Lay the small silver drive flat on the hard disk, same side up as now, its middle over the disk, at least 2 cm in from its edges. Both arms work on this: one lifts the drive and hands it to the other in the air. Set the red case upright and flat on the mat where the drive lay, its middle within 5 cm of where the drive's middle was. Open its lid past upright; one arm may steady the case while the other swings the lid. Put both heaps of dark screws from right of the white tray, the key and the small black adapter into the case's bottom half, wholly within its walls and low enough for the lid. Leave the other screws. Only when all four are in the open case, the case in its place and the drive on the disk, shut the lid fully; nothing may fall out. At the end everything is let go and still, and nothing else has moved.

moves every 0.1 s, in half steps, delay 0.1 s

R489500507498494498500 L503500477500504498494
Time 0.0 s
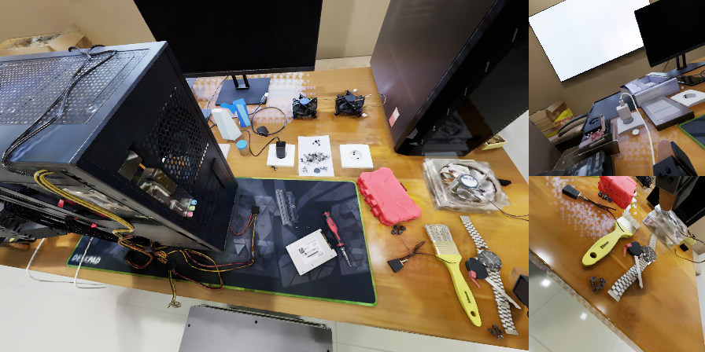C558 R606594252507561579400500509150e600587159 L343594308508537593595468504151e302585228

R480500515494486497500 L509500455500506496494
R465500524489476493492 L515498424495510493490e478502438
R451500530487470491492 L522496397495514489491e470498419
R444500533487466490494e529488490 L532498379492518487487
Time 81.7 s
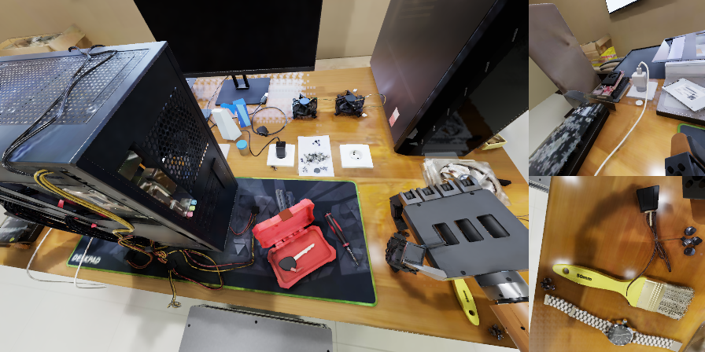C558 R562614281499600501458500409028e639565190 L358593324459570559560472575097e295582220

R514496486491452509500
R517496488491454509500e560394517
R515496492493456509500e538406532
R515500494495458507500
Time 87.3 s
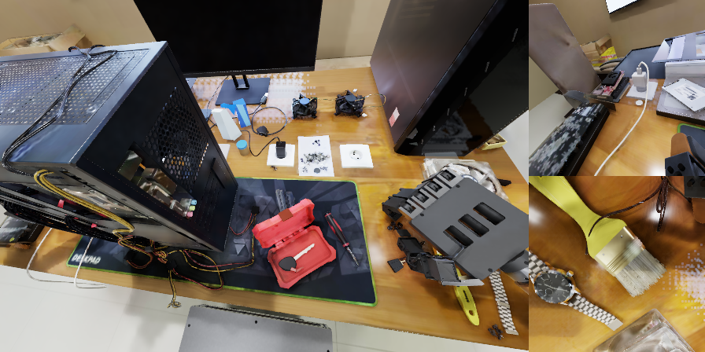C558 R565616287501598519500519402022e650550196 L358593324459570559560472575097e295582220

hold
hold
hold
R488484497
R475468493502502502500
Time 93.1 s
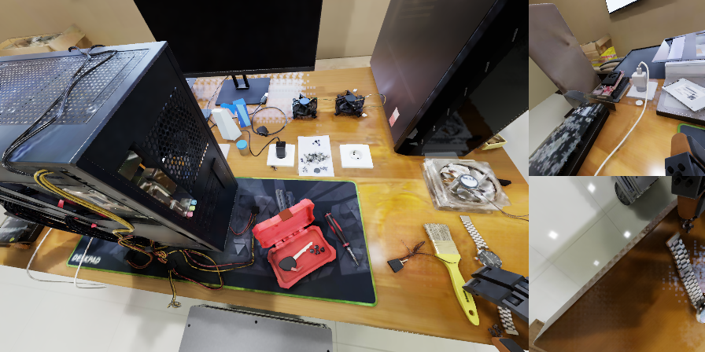C558 R590615241482595524497524403078e658534175 L358593324459570559560472575097e295582220

R506500519
R508500517500498498500
R503500510500486498500
R497498504500476500500
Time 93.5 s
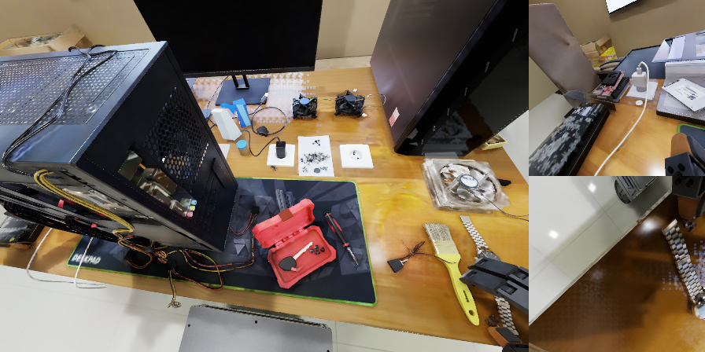C558 R591615244481596522501523403078e659534178 L358593324459570559560472575097e295582220

R495500505500470500500
R495500505502466500500
R493498509504464498500
R493500507502462498500
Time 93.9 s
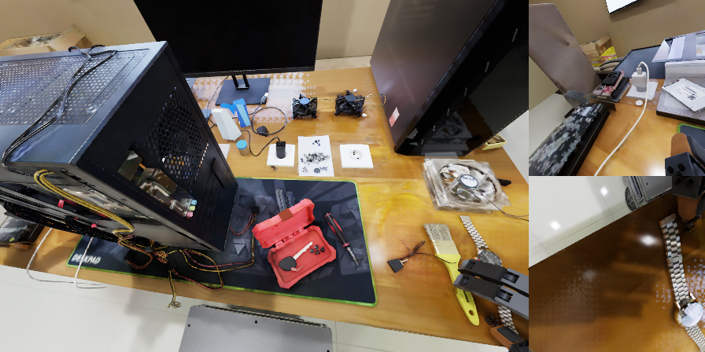C558 R589615244476596517526523406078e658534186 L358593324459570559560472575097e295582220

R493500507502460500500
R491500505502460500500
R491498505502462498500
R491498505502462498500
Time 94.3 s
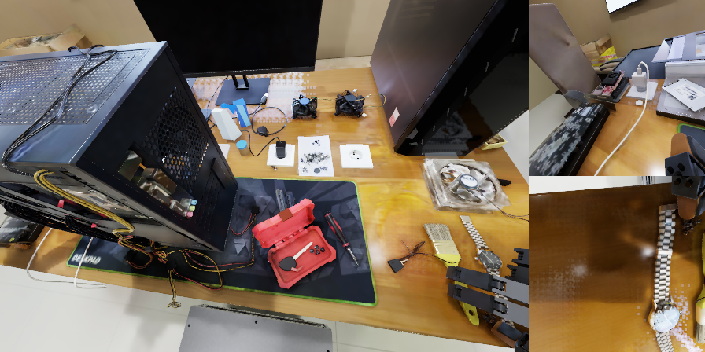C558 R587615244472596508554523419078e655538196 L358593324459570559560472575097e295582220

R490498503502460500500
R491498505502460502500e462526573
R491500505502464500500e461520575
R492502503502470498500
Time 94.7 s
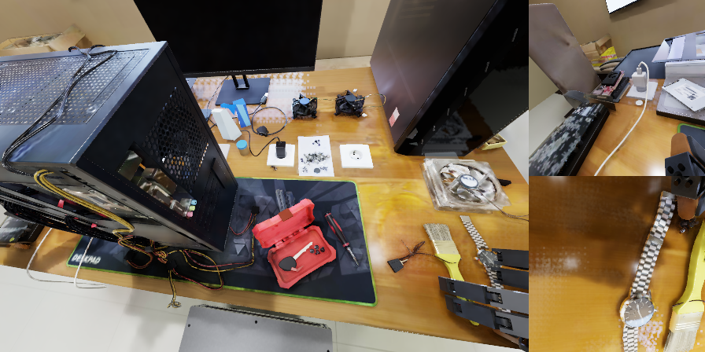C558 R585615243471596500576523438078e649544208 L358593324459570559560472575097e295582220

R492500501502474500500
R492500501502476502500
R496500500500488500500
hold
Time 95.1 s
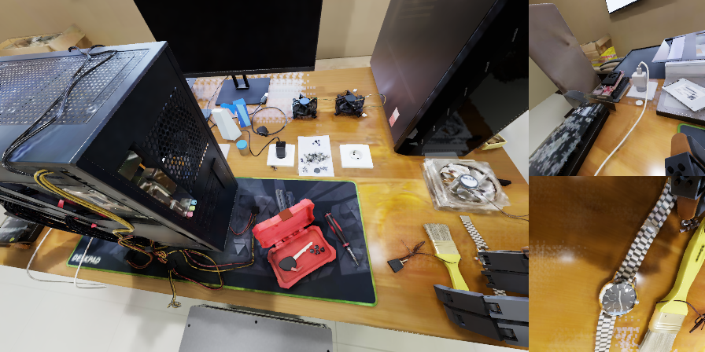C558 R584615243471596496584523451078e642547216 L358593324459570559560472575097e295582220

hold
hold
hold
R504492502500510500506
R506486503500520500506
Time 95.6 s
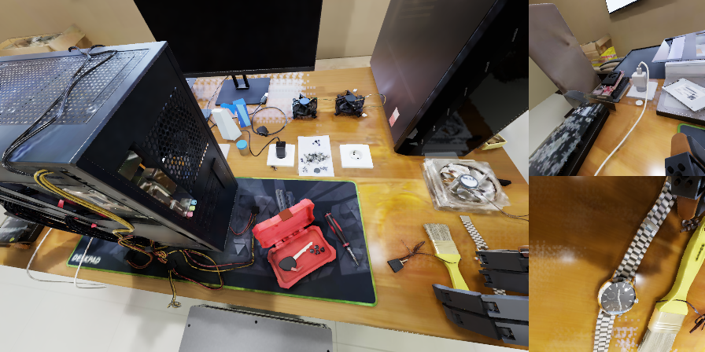C558 R584614244471596497583523448083e645545214 L358593324459570559560472575097e295582220

R510486501500530500505
R512488501500536500500
R514494496500544498505e539444453
R512498499500552498500e534440452
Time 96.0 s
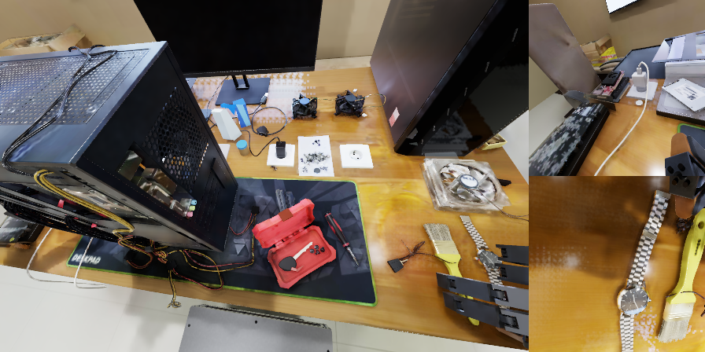C558 R586611246472596507564525428091e653536204 L358593324459570559560472575097e295582220

R515500492496552498500
R513498494498554498500
R511500495498554498507
R509500495496554500507
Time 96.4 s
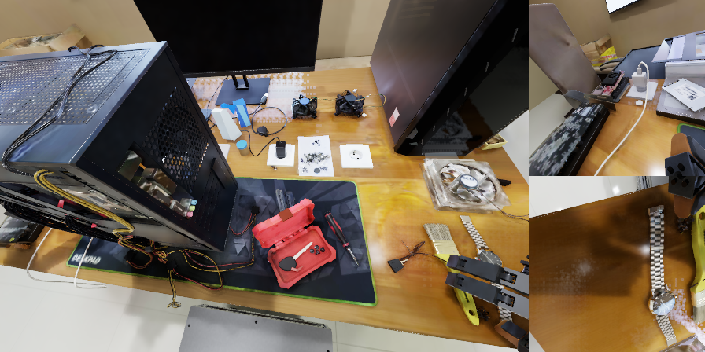C558 R589611246479596518529524407098e658528195 L358593324459570559560472575097e295582220

R509500495496554500506
R507500495498552500500
R507500495498554500500
R506500497498554500500
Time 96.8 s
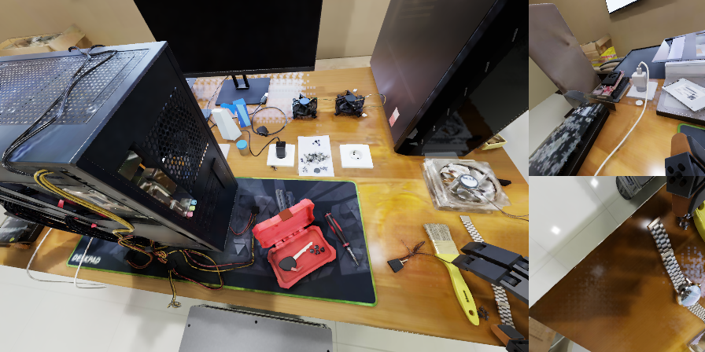C558 R591611246490596526489524404104e658531187 L358593324459570559560472575097e295582220

R504502498498546502506
R504502498498538502506
R500508498498522502500
R496514498498506502500
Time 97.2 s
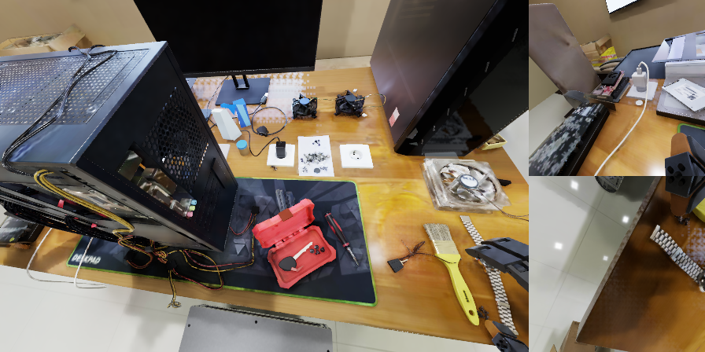C558 R592611246496596526462523410110e656539181 L358593324459570559560472575097e295582220

R500512502
R502508504
R507502507
R512500513
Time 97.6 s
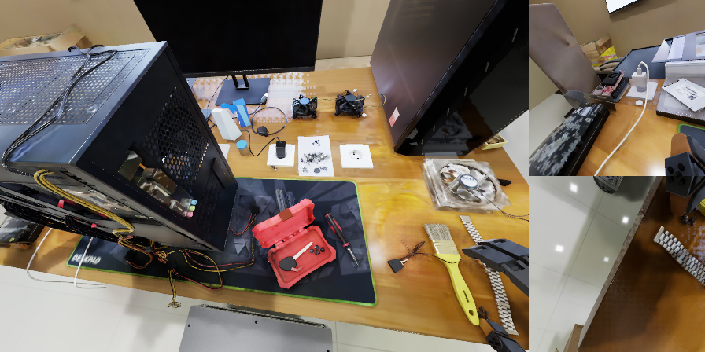C558 R593613247496596526462523411110e656541181 L358593324459570559560472575097e295582220

R518500516
R520500516
R512500513500490500500
R501500510500478500500
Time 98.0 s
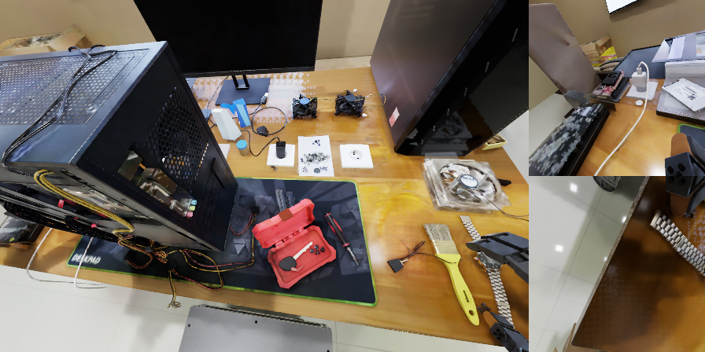C558 R596613250495596526464522409110e657538183 L358593324459570559560472575097e295582220

R499500510502470498500
R499498510502466498500
R497498512502462498500
R497500512502460498500
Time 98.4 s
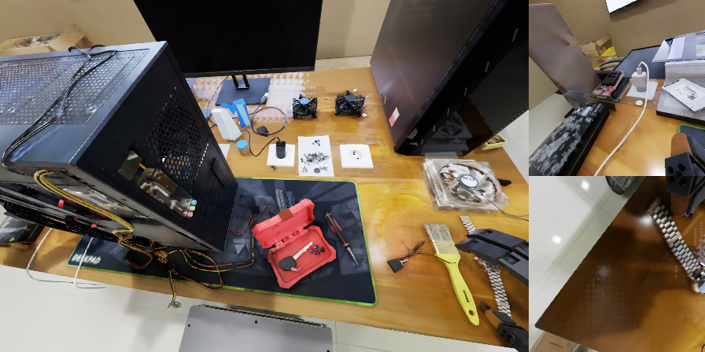C558 R594613251488596524489522403110e658531189 L358593324459570559560472575097e295582220

R497500512502460498500
R495498513502460498500
R493498513502462498500
R494500515502460498500
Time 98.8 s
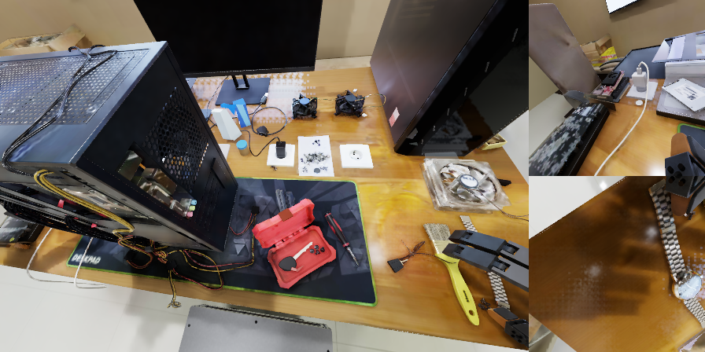C558 R593613253481596518520522405110e658529194 L358593324459570559560472575097e295582220

R491500513502460498500
R491498513504462500500
R491496511504466500500
R491498509502468500500
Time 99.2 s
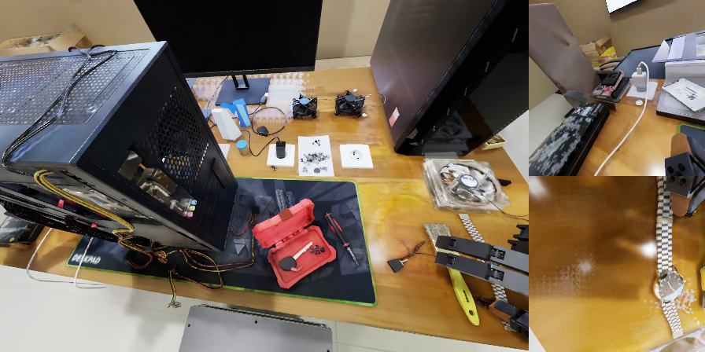C558 R591613254477597513547522415110e655532201 L358593324459570559560472575097e295582220

R491498509502472500500
R491500509502476500500
R495500505502488500500
hold
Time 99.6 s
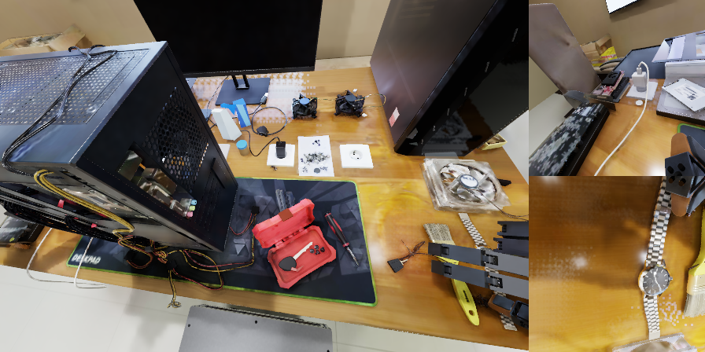C558 R589613255475596510561523424110e652536206 L358593324459570559560472575097e295582220

hold
hold
R502486498500504498500
R503474496500508498500
R503482492499524494483
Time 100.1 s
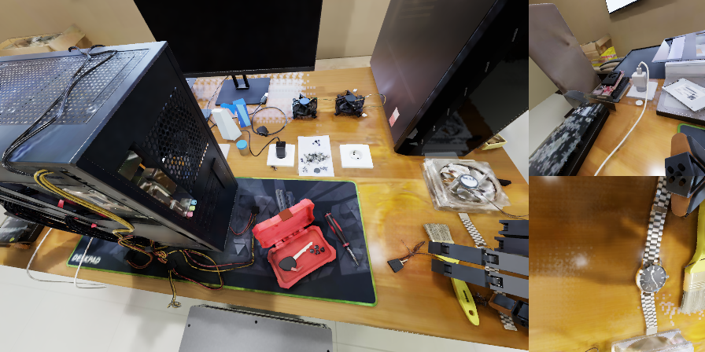C558 R589610255476597510559523422110e654532204 L358593324459570559560472575097e295582220

R501494492499540490483
R500496486497544488484
R498500484497548488484
R496502482497548488484
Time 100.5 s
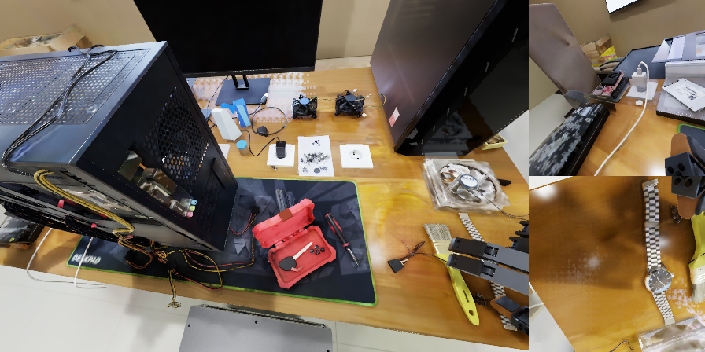C558 R589609254490598517530520407077e659521196 L358593324459570559560472575097e295582220

R496504482497548488484
R496504484495550489483
R496506482495548489484
R492502487497538492492
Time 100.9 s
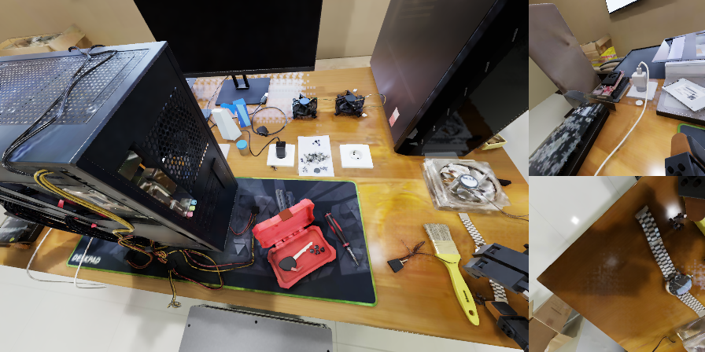C558 R590610252509598517495518402045e660520192 L358593324459570559560472575097e295582220

R493502489498528496491
R495502495498514500500
R496502497
hold
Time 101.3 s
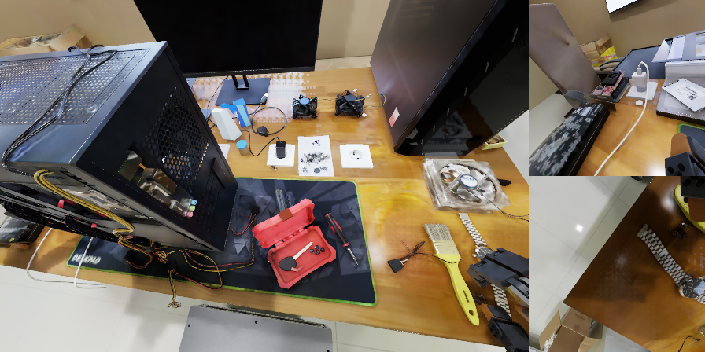C558 R588610251511598514483516403036e659524190 L358593324459570559560472575097e295582220

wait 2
R501504494493494507500
R503508488486488514500
R509510487482486514500
R510512485480484517500
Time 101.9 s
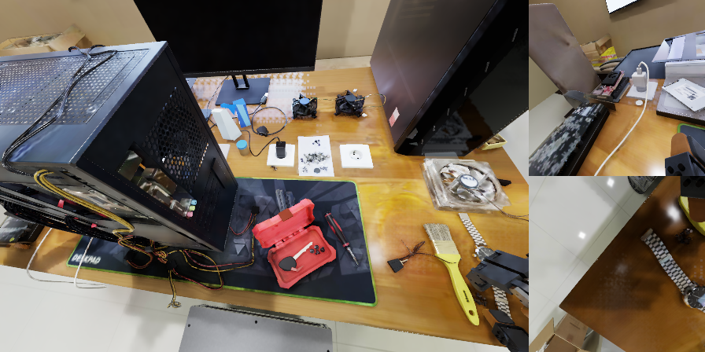C558 R588612248500600504490504401036e660519192 L358593324459570559560472575097e295582220

R510512487480482519495
R509512487480482519495
R507516493489490509500
R506522499496496502500
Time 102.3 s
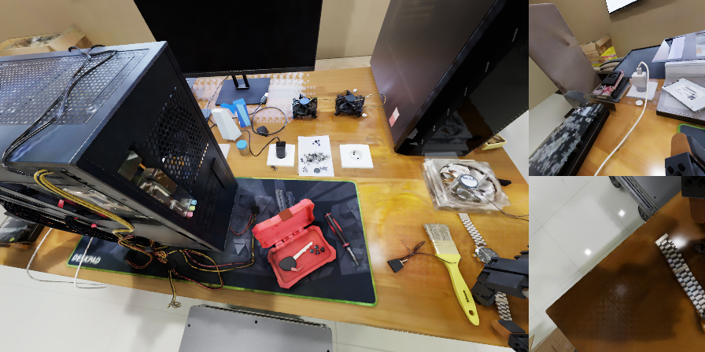C558 R590615245488599490502490400031e660514193 L358593324459570559560472575097e295582220

R502516498
R500510500
R500506500
hold
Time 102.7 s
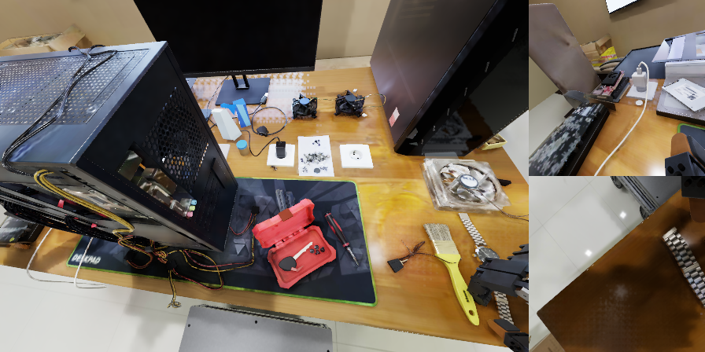C558 R590617245487599489502490401031e660516193 L358593324459570559560472575097e295582220

R500500500500486500500
R502500500500474500500
R507500505502470498500
R505500505500464498500
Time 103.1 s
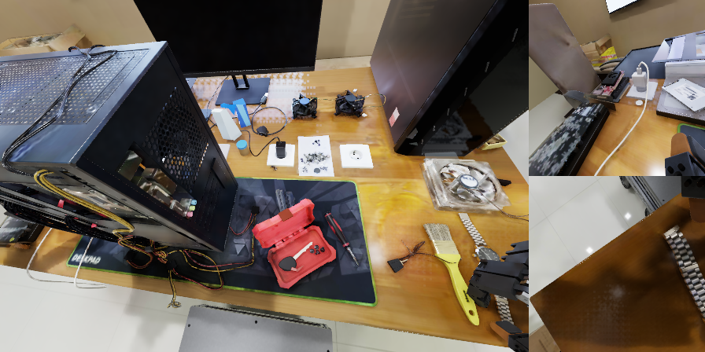C558 R590617244489598486519489402031e659516195 L358593324459570559560472575097e295582220

R507498505502462500500
R509498509504464500500
R509500507502464498500
R507498511502464500500
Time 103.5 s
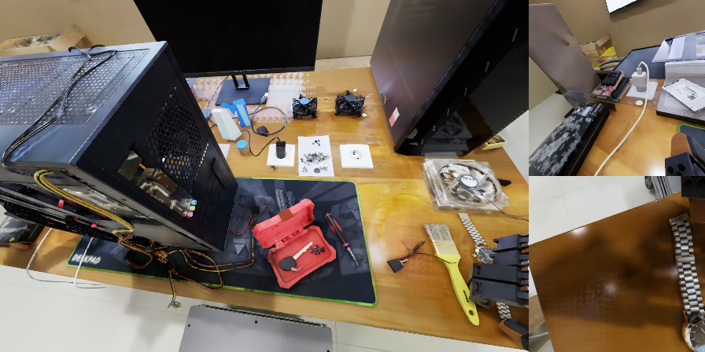C558 R592617244494598483546488412031e658519198 L358593324459570559560472575097e295582220

R507500511502462500500
R505500509502462500500
R503498510502464500500
R505500509502464500500
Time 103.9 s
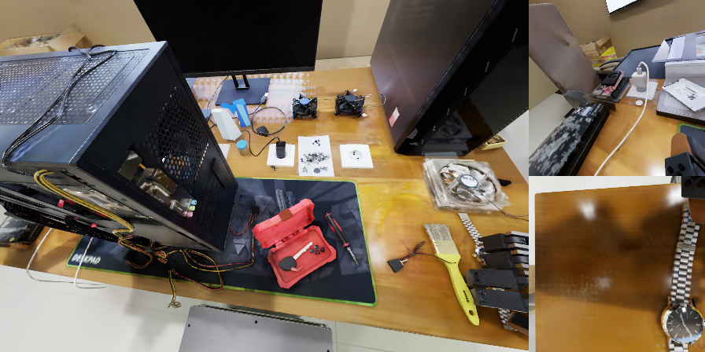C558 R593617245499598482569488429031e654525207 L358593324459570559560472575097e295582220

R505500509502462500500
R505500509502462500500
R503500510502468500500
R503500508500474500500
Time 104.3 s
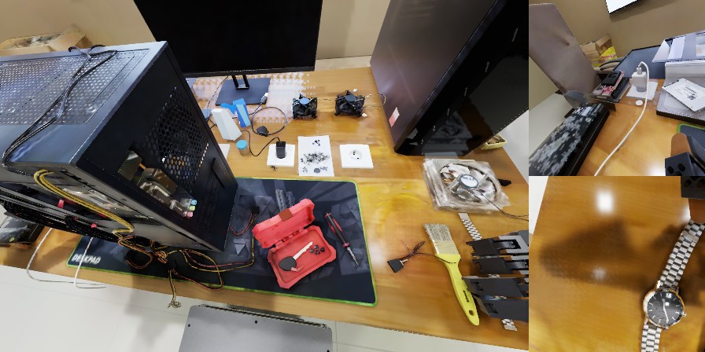C558 R594617246503599483586489450031e648528220 L358593324459570559560472575097e295582220

R500484504500488500500
R498472502502500500500
R498476504508520499500
R495488507512538497500
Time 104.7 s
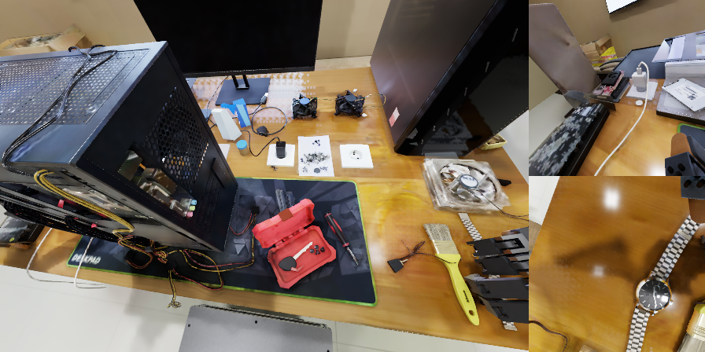C558 R594614247504599486585490449031e648524220 L358593324459570559560472575097e295582220

R496490502512546499500
R496492502514548498500
R496496500514550496500
R494496499514550498500
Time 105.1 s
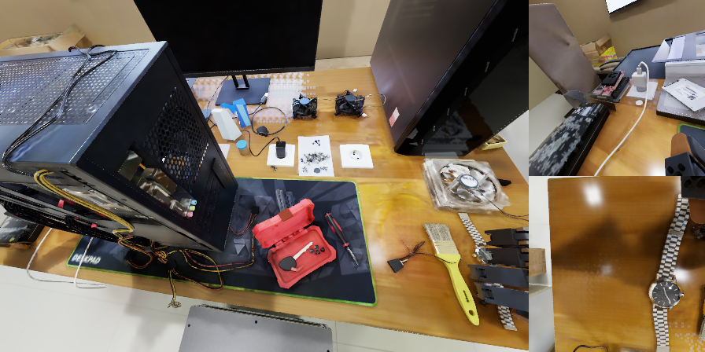C558 R593612249502600497560496420031e657515203 L358593324459570559560472575097e295582220

R494496497512550499500
R494496499512552499500
R494496499512550499500
R494500497510550499500
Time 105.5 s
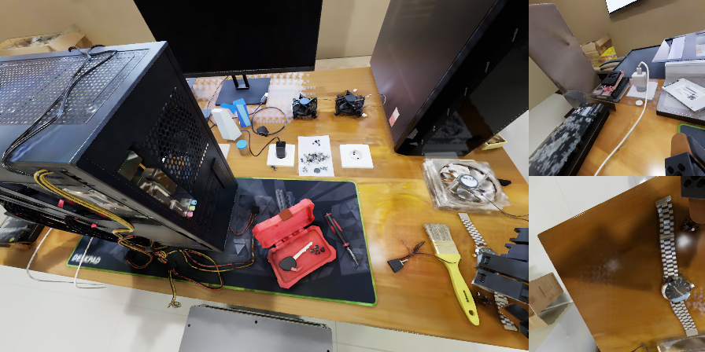C558 R591611251505599509526507404031e659512196 L358593324459570559560472575097e295582220

R492500497510548499505
R491502495510546499505
R491502495506536501500
R487506491502522504500
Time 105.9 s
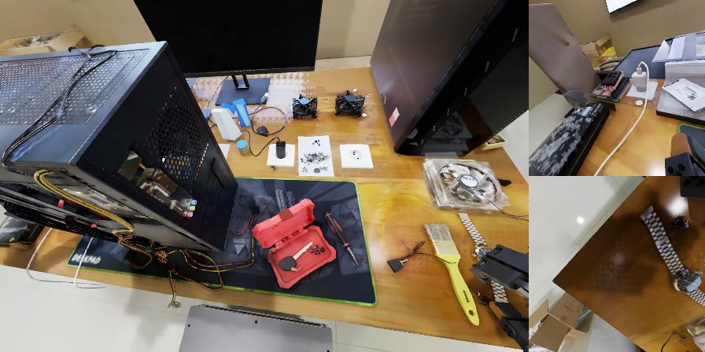C558 R591610252511598515492516402036e659518199 L358593324459570559560472575097e295582220

R493504495502512502500
R495504495
hold
hold
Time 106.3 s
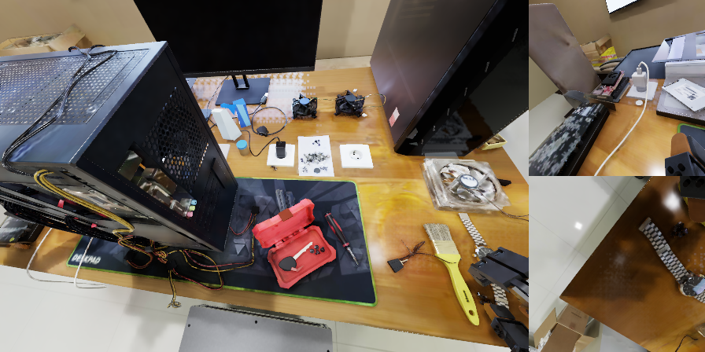C558 R590611251511598516487517402036e657524202 L358593324459570559560472575097e295582220

hold
R511508495500506502500
R521518491502514504500
R521526489502514504500
R517528490500510504500
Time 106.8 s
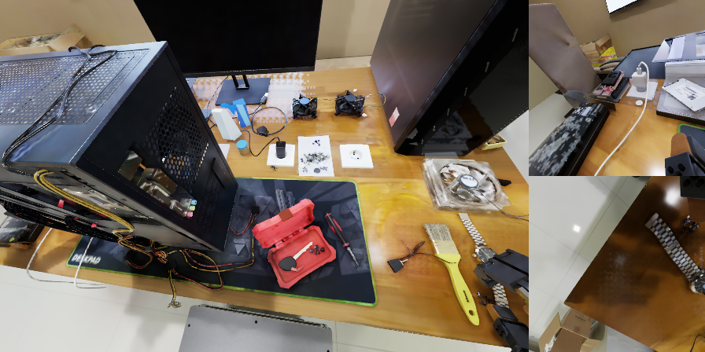C558 R594613250510598517479518404036e656528202 L358593324459570559560472575097e295582220

R509522495e495524493
R500518498e499516488
R500514498
R500510498
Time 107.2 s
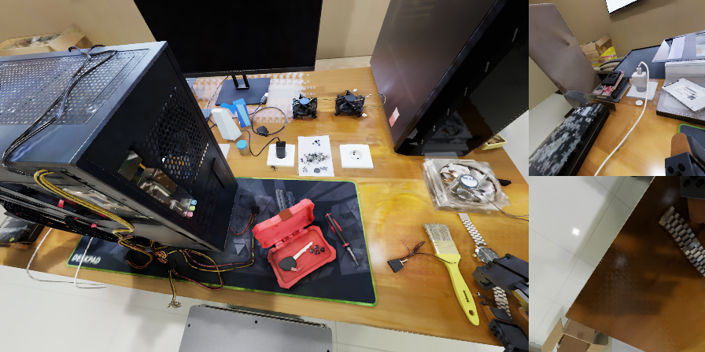C558 R595618249510598516477518404036e655532202 L358593324459570559560472575097e295582220

R498506502500500500494
R497504504500500500494
R495502505
R494500503
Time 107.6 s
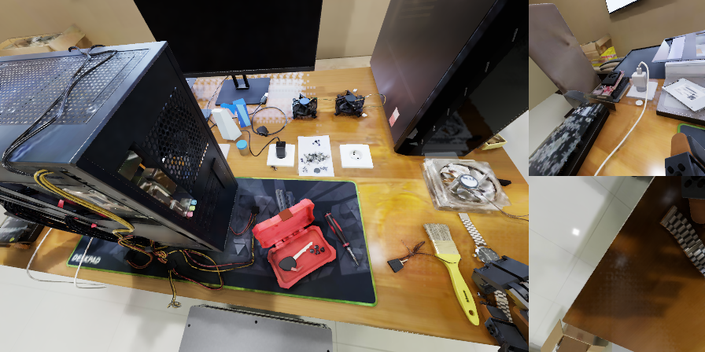C558 R594619250510598516477518404030e655533202 L358593324459570559560472575097e295582220

R496500502500500500493
R496502502500500500493e503502488
R496502502e502502484
hold
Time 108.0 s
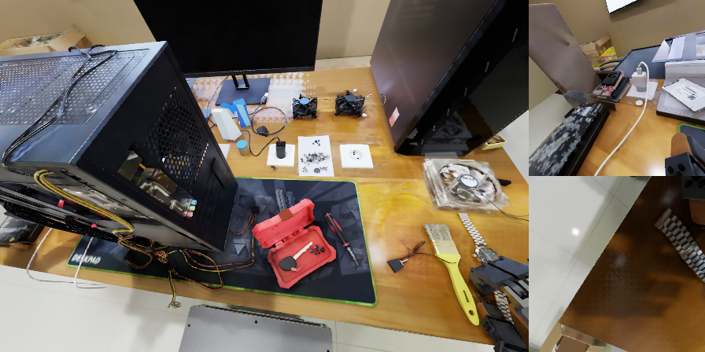C558 R593619250510598516477518404023e655534201 L358593324459570559560472575097e295582220

R500502500500500500494
R502502500500500500494
hold
hold
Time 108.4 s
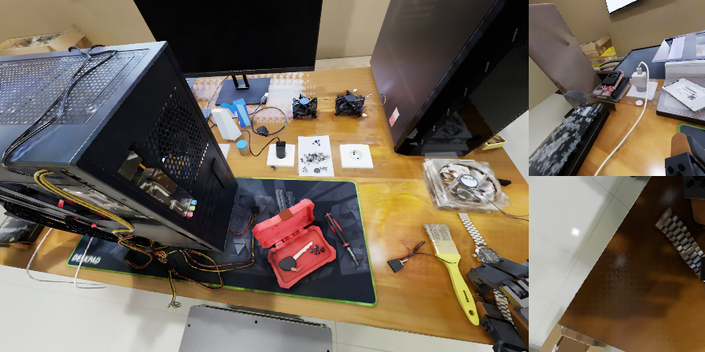C558 R593619250509598516477518404018e655534200 L358593324459570559560472575097e295582220

hold
hold
R500496500
R500492500
R500486500
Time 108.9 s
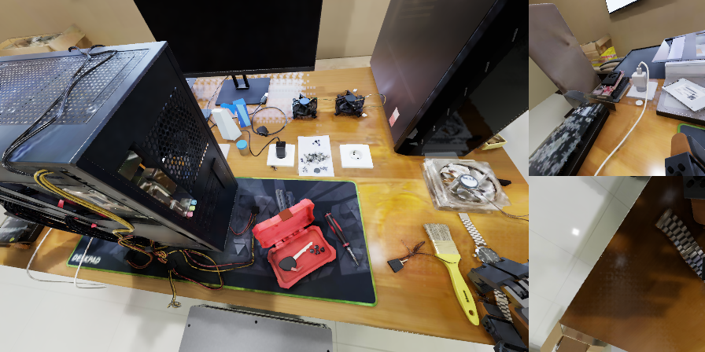C558 R593618250510598516477518404018e655533200 L358593324459570559560472575097e295582220

R500482500
R500488500
hold
hold
